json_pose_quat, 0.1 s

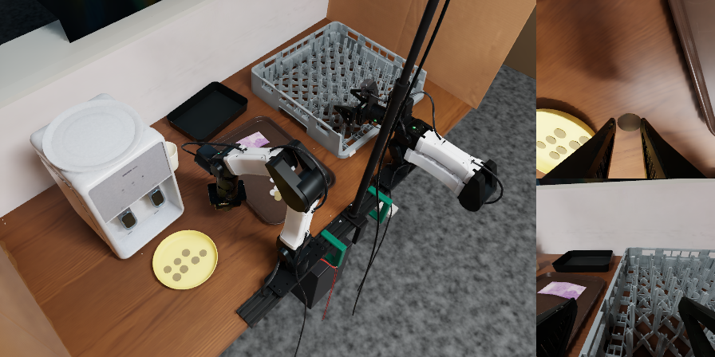R 242 -233 188, 99 11 -8, 11 -99 -2, 93. L 266 272 75, 12 2 -99, -54 -84 -8, 23. Camera -302 672 1134, 42 -42 -80, -70 -71 1
{"right": {"position": [0.242, -0.233, 0.188], "rotation": [0.043, -0.735, -0.035, -0.676], "gripper": 0.093}, "left": {"position": [0.266, 0.272, 0.075], "rotation": [0.026, -0.957, 0.284, -0.055], "gripper": 0.023}}

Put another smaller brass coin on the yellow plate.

{"right": {"rotation": [0.043, -0.734, -0.035, -0.677]}, "left": {"position": [0.255, 0.306, 0.065], "rotation": [0.031, -0.939, 0.339, -0.041], "gripper": 0.018}}
